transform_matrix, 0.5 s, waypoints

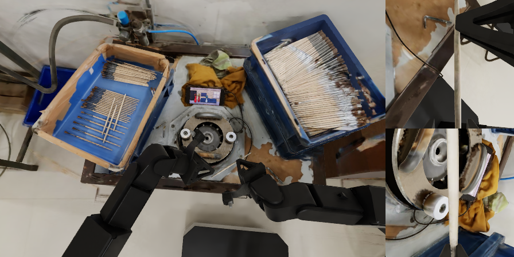R 571 142 194, 66 39 -64, 52 37 77, 3. L 542 235 206, -1 -82 -58, -61 -45 65, 20. Base. Camera 456 282 886, 29 2 -96, 9 -100 1
right matrix: -0.539 0.525 0.659 0.571 0.842 0.369 0.394 0.142 -0.037 0.767 -0.641 0.194; gripper: 0.003
left matrix: 0.791 -0.612 -0.010 0.542 -0.360 -0.453 -0.815 0.235 0.495 0.648 -0.579 0.206; gripper: 0.020
base: 0.000 0.000 0.000

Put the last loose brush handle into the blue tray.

right matrix: -0.538 0.526 0.659 0.571 0.842 0.369 0.393 0.142 -0.036 0.766 -0.641 0.194; gripper: 0.000
left matrix: 0.798 -0.602 -0.015 0.535 -0.361 -0.459 -0.812 0.207 0.482 0.654 -0.584 0.183; gripper: 0.021
